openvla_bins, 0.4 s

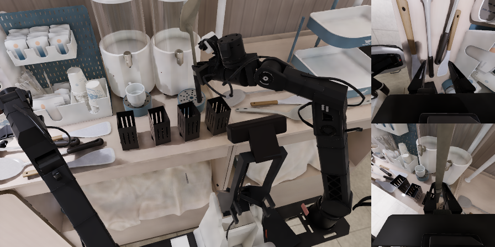R 36 -175 764, -59 -30 75, 75 -56 36, 16. L -466 56 839, -13 43 89, -30 -88 37, 49. Camera 769, 0 -67 -74

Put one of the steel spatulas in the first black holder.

116 135 123 120 120 142 0 126 140 144 118 134 123 121
